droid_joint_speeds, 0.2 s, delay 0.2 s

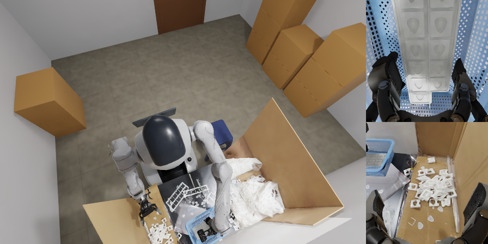R joints -128 -78 96 -134 -78 -6 15, 347 -233 183, 94 17 -30, 18 -98 -2, 121. L joints 21 -80 -17 -37 53 -54 -42, 525 100 31, 3 -26 -97, -100 -10 -1, 77. Camera 377 -35 1479, -43 17 -89, 37 93 0

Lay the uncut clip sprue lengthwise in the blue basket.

[0.00, 0.00, 0.00, 0.00, 0.00, 0.00, 0.00, 0.00, -0.15, -0.06, 0.59, 0.20, -0.26, 0.10, 0.36, 0.70]
